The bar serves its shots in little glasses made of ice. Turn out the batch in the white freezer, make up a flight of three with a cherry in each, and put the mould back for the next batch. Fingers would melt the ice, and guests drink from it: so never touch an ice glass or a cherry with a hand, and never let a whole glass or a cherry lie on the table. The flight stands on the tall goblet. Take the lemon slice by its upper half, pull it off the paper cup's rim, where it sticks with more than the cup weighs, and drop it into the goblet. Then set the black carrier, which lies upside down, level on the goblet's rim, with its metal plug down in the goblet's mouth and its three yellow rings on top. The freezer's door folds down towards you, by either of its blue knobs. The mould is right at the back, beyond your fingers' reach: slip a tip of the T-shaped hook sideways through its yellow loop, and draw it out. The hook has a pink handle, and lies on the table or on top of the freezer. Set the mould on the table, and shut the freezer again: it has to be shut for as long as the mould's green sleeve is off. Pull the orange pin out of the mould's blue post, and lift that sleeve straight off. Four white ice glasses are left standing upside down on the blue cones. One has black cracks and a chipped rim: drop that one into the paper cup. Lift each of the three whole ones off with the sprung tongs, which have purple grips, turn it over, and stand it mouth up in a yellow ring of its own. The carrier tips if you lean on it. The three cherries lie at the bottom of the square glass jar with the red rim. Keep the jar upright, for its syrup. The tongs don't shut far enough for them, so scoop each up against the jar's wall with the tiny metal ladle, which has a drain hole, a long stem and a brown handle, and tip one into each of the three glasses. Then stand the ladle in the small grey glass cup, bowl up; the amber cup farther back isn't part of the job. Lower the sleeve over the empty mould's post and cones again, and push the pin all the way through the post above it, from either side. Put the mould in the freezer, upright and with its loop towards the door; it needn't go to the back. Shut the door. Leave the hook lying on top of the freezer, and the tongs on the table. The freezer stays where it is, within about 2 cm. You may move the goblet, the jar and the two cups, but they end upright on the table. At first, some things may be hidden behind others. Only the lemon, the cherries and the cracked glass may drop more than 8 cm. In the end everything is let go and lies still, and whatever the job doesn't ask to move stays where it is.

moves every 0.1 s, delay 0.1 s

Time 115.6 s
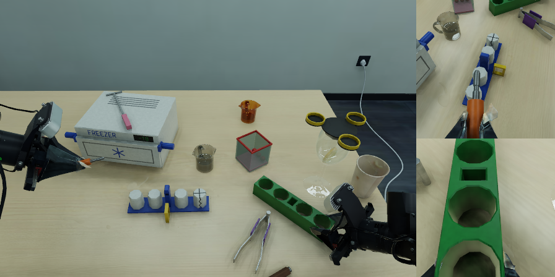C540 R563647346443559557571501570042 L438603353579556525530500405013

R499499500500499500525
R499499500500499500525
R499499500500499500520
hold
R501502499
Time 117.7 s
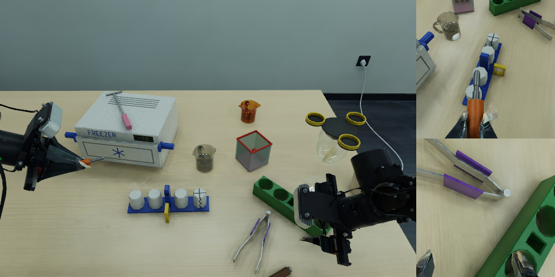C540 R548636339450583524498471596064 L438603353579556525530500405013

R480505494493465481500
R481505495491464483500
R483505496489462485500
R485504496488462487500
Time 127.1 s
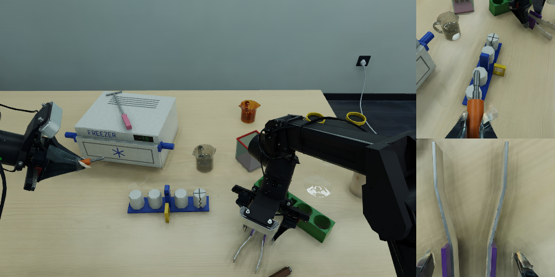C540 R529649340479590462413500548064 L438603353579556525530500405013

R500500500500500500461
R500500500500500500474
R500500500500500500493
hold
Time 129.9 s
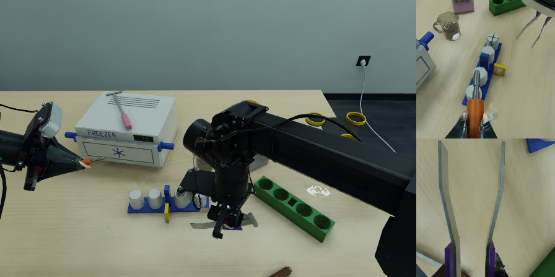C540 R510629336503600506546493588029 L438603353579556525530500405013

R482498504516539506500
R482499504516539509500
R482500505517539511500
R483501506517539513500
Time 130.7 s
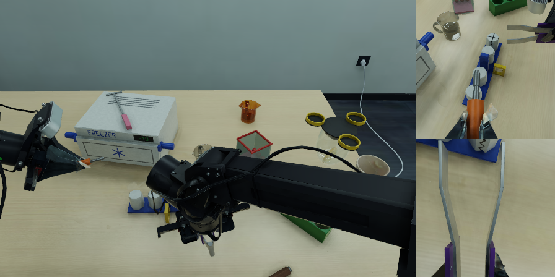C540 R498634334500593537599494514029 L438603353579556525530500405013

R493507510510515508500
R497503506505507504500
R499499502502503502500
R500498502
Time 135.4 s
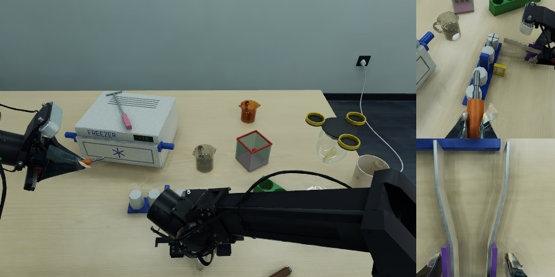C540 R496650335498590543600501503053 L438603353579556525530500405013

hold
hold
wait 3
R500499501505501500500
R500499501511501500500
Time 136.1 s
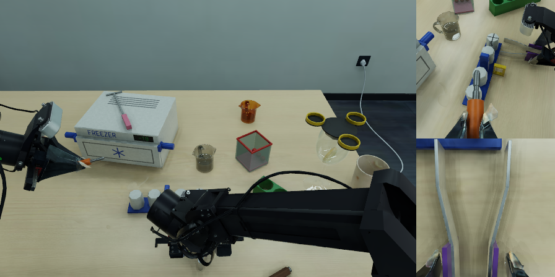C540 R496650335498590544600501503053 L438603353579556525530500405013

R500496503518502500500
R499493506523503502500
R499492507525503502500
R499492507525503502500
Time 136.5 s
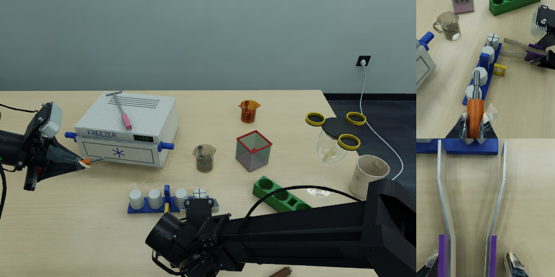C540 R497651335498577564600499503053 L438603353579556525530500405013

R499491507525502502500
R499490506525502502500
R499490506526502502500
R499491505526502501500
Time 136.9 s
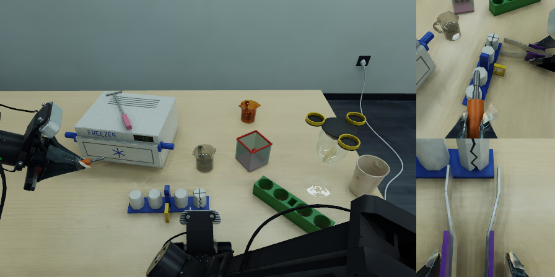C540 R496649336497554584600501503053 L438603353579556525530500405013

R501491504526502501500
R501488504526503501500
R502487503522503502500
R502487502518503502500
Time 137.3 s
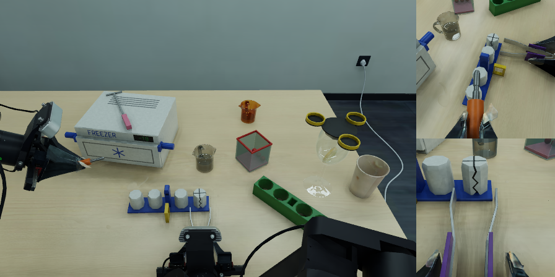C540 R497647337498526596600501502053 L438603353579556525530500405013

R500491502510501501500
R497497501503499500500
R497500501
R498501501
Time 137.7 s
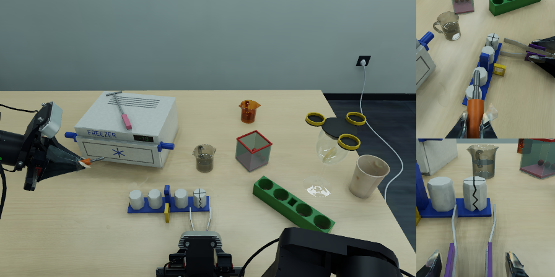C540 R497645338498518598600501502053 L438603353579556525530500405013

hold
hold
hold
hold
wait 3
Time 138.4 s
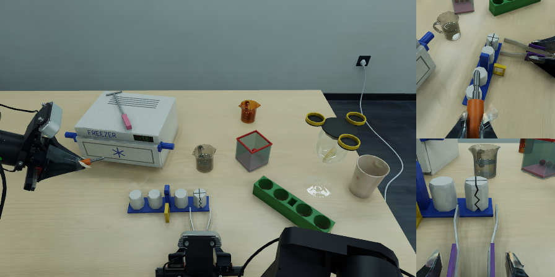C540 R496645338498518598600501502053 L438603353579556525530500405013

hold
R500501500500500500472
R500502500500500500472
R500501500500500500484
hold
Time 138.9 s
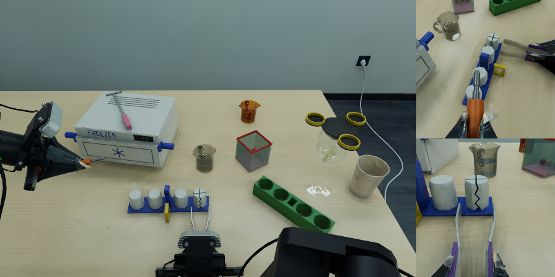C540 R496646338498518598600501502029 L438603353579556525530500405013

hold
hold
R500501500500500500507
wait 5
R500499502
R500498505
R499497508500499500500
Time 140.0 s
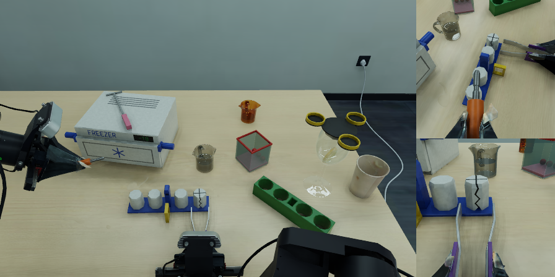C540 R496646338497518598600501503029 L438603353579556525530500405013

R499496510
R500496513
R499496513
R499495514
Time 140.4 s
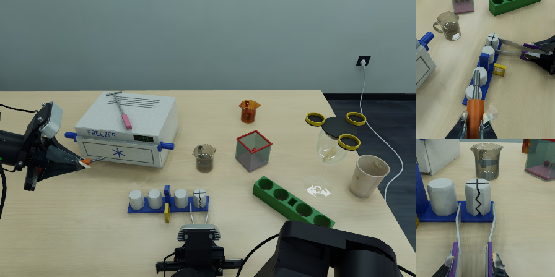C540 R496646343497519598600500503029 L438603353579556525530500405013

R499495514
R499495512
R499495511
R498495507
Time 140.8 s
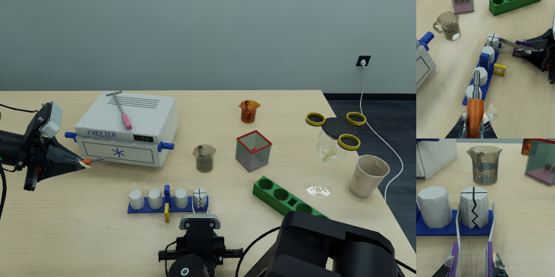C540 R496645348497519598600500503029 L438603353579556525530500405013

R498496503
R499497501
R499497500
R499496500
R499496500
R499496500
R499496500
R499496500
R499496500
R499497500
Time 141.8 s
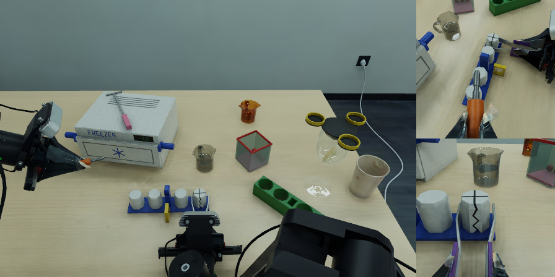C540 R496645348497519598600500503029 L438603353579556525530500405013

R500497500
R500497501
R500498501
R500498500
R500498500
R500498500
R500498501
R500498500
R500498500
hold
hold
R500498501
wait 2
R501499500500500500490
hold
R501499500500500500474
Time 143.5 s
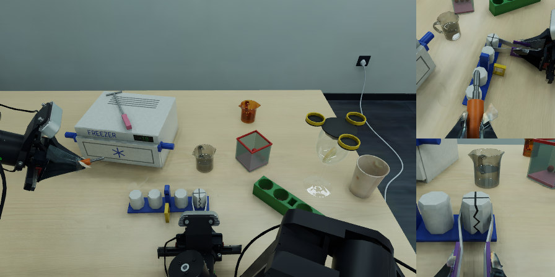C540 R496645348497519598600501503026 L438603353579556525530500405013

R500499500500500500475
R500499500500500500475
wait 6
R501493500
R501486500
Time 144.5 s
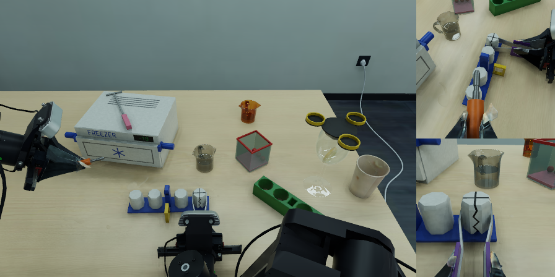C540 R496644348497519598600501503026 L438603353579556525530500405013

R500481500
R500482500
R501476500
R501469499
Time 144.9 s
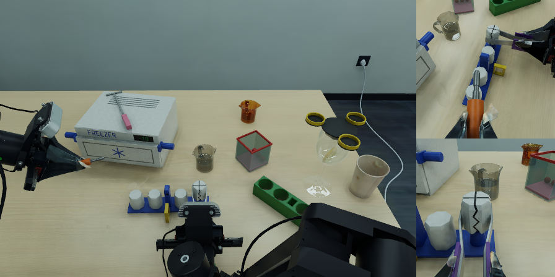C540 R496635349497519598600501503026 L438603353579556525530500405013

R513470497500506498490
R524476495500512497490
R544487491500520496490
R557494488499525495490
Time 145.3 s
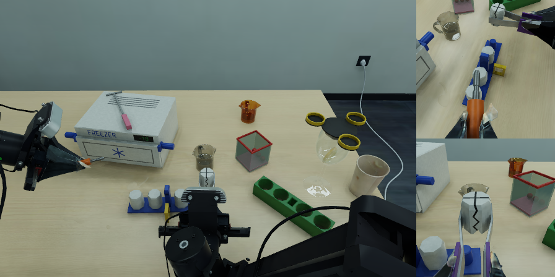C540 R504624347509518598600499491026 L438603353579556525530500405013

R557498487499523496490
R551498487500520496490
R547497488501516498490
R546496488501514497490
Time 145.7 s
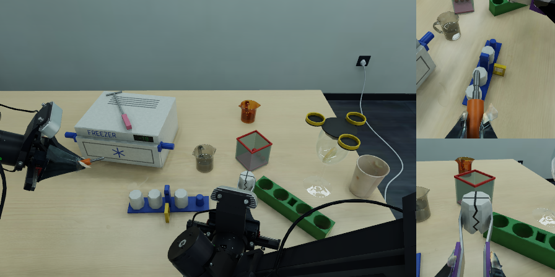C540 R522623343533519592594494468026 L438603353579556525530500405013

R548493488501513498490
R553491487501513498490
R561487486501512498490
R566485486501510498490
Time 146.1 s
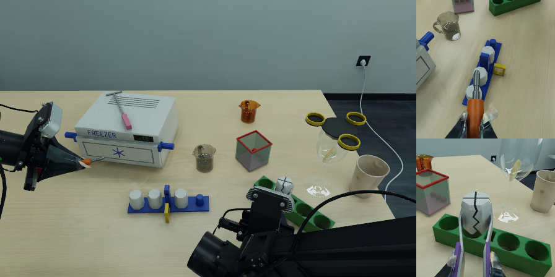C540 R541621339547521586588493453026 L438603353579556525530500405013

R562486489501506499490
R553488492
R547489497498499499490
R545489500497497499490
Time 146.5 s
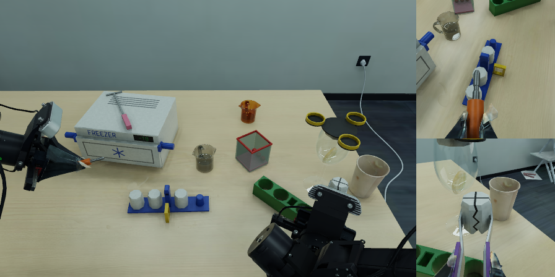C540 R565616335551522583586496448026 L438603353579556525530500405013

R549488506496493500490
R553488510496490500490
R547490518496486500490
R538493524495483500490
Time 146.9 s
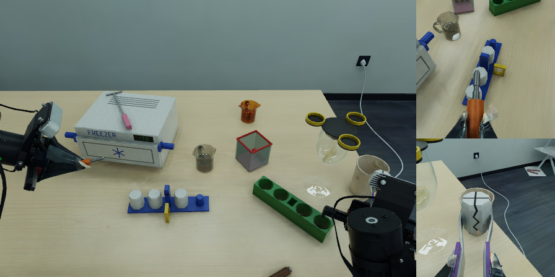C540 R587611338545526586589498454026 L438603353579556525530500405013

R528496535495479501490
R523495542496477503490
R513495544499478503490
R506497542501480503490
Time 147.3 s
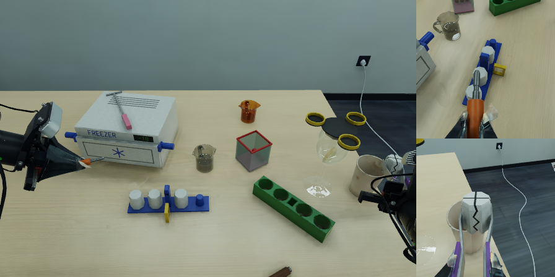C540 R599611351525534591597499474026 L438603353579556525530500405013

R501503532502487501490
R499505523504492500490
R500505511502498500490
R501505503499500500490
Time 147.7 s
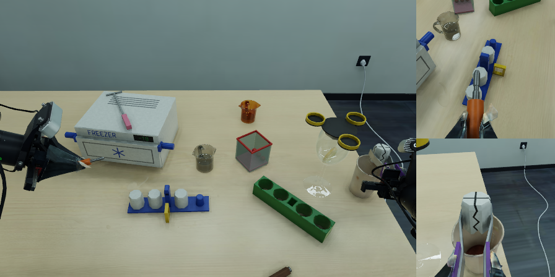C540 R599615360514534593599500485026 L438603353579556525530500405013

R501503501
R500503501
hold
hold
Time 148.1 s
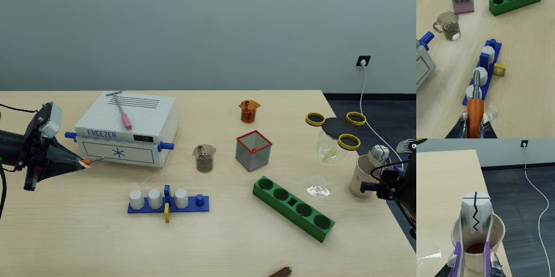C540 R599615359514535593599500485026 L438603353579556525530500405013

hold
hold
hold
R500498502
R500498501
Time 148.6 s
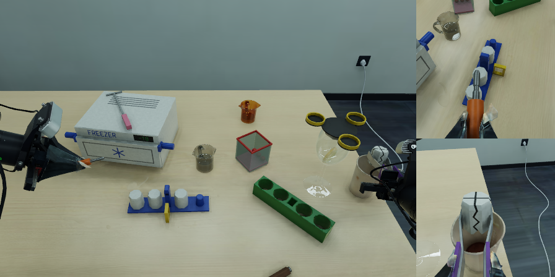C540 R599616360514536592599500485026 L438603353579556525530500405013

hold
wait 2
R500499501501500500509
hold
hold
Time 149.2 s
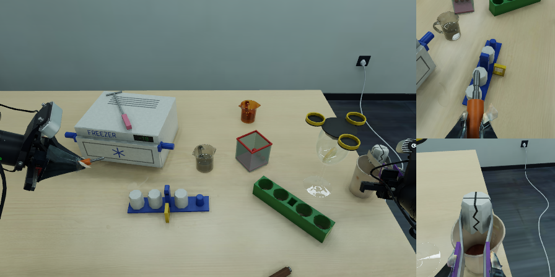C540 R599615360514535593599500485026 L438603353579556525530500405013

hold
hold
hold
hold
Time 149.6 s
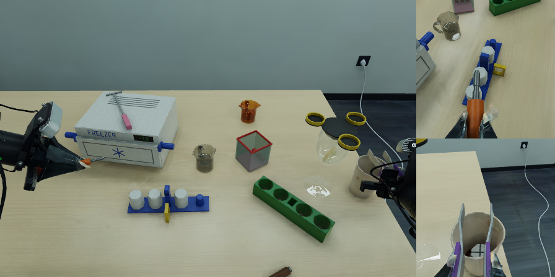C540 R599615360514535593599500485026 L438603353579556525530500405013

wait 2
R501499491
R503497482
R495493467500499501500
R485493457501497500500
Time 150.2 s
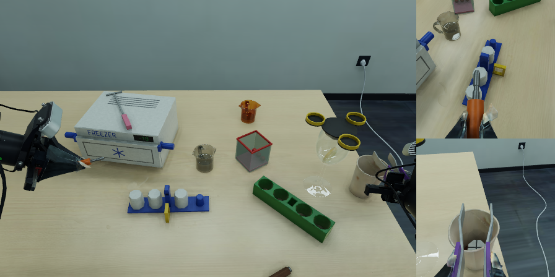C540 R600613353515533593599501484026 L438603353579556525530500405013

R466496456501496500500
R452499458500497501500
R447502465499498501500
R450504470499501501500
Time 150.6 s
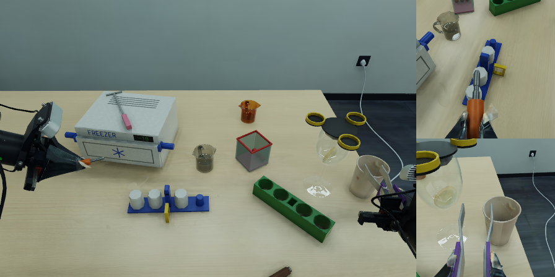C540 R582609338507529596600501493026 L438603353579556525530500405013

R449506475499502501500
R448505478500503500500
R446503483502503500500
R444500486503503501500
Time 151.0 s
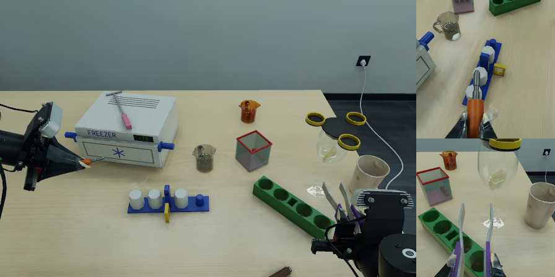C540 R558612328503530595600499497026 L438603353579556525530500405013

R442499490504502502500
R441499492505502503500
R440501495505502503500
R440502497505502502500
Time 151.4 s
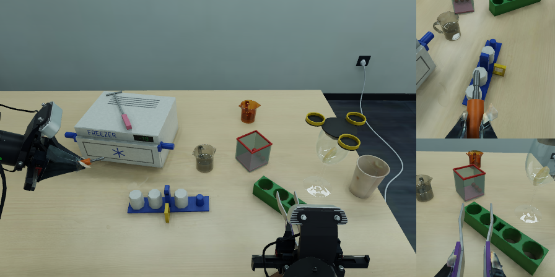C540 R533614325501527596600499499026 L438603353579556525530500405013

R439504501504501502500
R440506504504500501500
R441509509505500501500
R442510513505500500500
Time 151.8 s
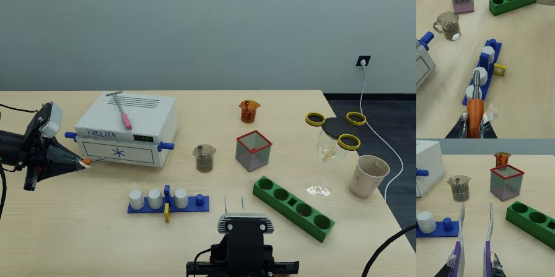C540 R508618326498524597600501501026 L438603353579556525530500405013

R446513520504499500500
R449515526504499500500
R462517527503498500500
R475516526
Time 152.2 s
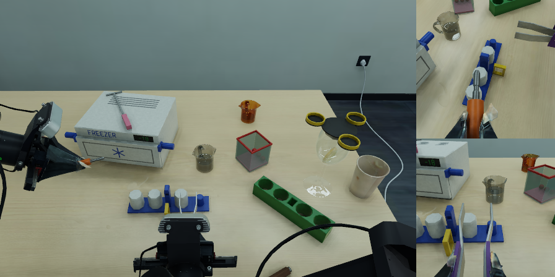C540 R487625334496519598600502504026 L438603353579556525530500405013

R487514516502499500500
R494515507
R499509501
R502504499500501498500
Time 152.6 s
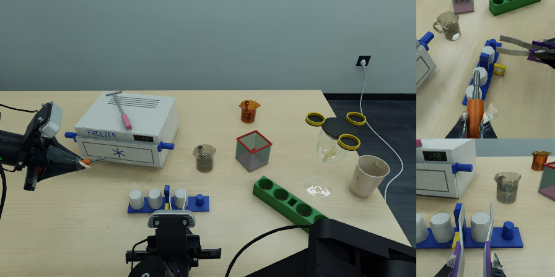C540 R484631338495518598600503505026 L438603353579556525530500405013

R503500499
R503500499
R502500499
R502500499
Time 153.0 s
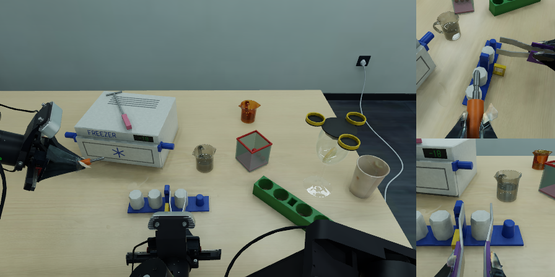C540 R484631338495518598600502504026 L438603353579556525530500405013

R502500499
R503500499
R503500500
R503500500
R503500500
R503500500
R503500500
R502500500
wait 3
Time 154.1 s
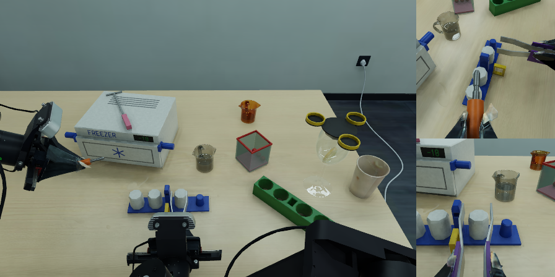C540 R485631338496518598600501504026 L438603353579556525530500405013

R500506500
R500514500
R500524500
R500529500
R501526501
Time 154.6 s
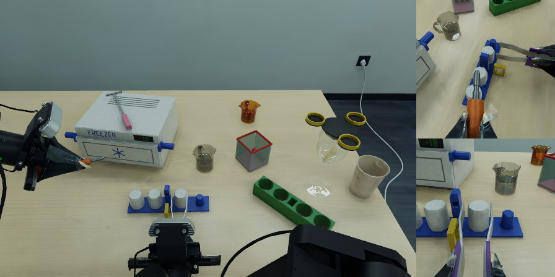C540 R485639338497518598600500503026 L438603353579556525530500405013

R500520501
R500513501
R499511500
R499506500
